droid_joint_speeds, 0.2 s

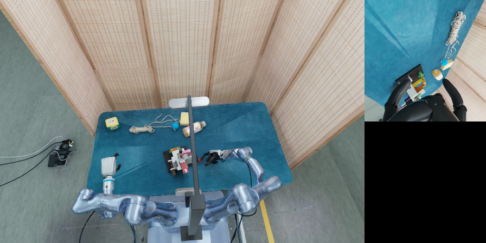R joints 21 -100 80 -83 -103 -62 46, 331 -124 105, -23 97 0, 69 17 -70, 88, tips -41 82 131, -51 153 137, -52 87 95, -55 85 65, -70 83 53. L joints -15 -72 11 -93 74 107 9, 332 409 206, 53 -50 -69, 82 7 57, 51, tips 25 94 124, 45 132 141, 38 76 82, 48 74 63, 62 70 51. Camera -181 36 1406, 54 -2 -84, -6 -100 -1

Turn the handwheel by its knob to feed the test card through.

[0.03, -0.11, -0.04, 0.21, -0.02, 0.10, -0.16, 0.00, 0.000, 0.000, 0.000, 0.000, 0.000, 0.000, 0.000, 0.000, 0.000, 0.000, 0.000, 0.000, 0.000, 0.000, 0.000, 0.00, 0.00, 0.00, 0.00, 0.00, 0.00, 0.00, 0.45, 0.000, 0.000, 0.000, 0.000, 0.000, 0.000, 0.000, 0.000, 0.000, 0.000, 0.000, 0.000, 0.000, 0.000, 0.000]
